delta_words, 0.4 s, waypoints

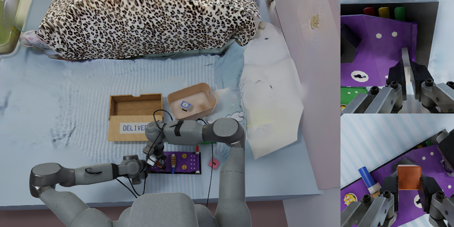R -72 1315 269, 2 96 -27, -85 17 51, 24. L -132 1384 301, 24 91 33, -97 25 2, 7. Camera 1418, -1 91 40, 100 1 0

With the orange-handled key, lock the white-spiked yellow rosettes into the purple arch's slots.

R right 1 down 1 tipaway 1 cw 7 close 24 L right 0 tipaway 0 close 7
